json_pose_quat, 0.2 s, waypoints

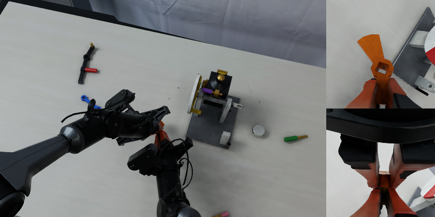R 351 44 91, 87 35 -36, 50 -66 56, 7. L 370 65 98, 39 -40 -83, 51 -66 55, 13. Camera 68 -32 895, 41 10 -91, 25 -97 0
{"right": {"position": [0.351, 0.044, 0.091], "rotation": [0.072, 0.720, 0.403, 0.560], "gripper": 0.007}, "left": {"position": [0.370, 0.065, 0.098], "rotation": [0.263, 0.902, 0.318, 0.124], "gripper": 0.013}}

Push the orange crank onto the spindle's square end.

{"right": {"position": [0.350, 0.045, 0.091], "rotation": [0.072, 0.722, 0.401, 0.560], "gripper": 0.000}, "left": {"position": [0.371, 0.065, 0.099], "rotation": [0.265, 0.902, 0.315, 0.130], "gripper": 0.028}}
